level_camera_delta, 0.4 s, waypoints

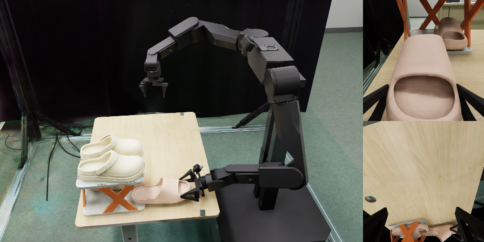R -147 919 1590, 4 98 -22, 99 -7 -13, 98. L 1 1069 1045, -97 23 -11, -11 1 99, 93. Camera 1122, 0 56 83, 100 0 0

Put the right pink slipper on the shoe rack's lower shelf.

R500500500500500500501 L371494482500499503460
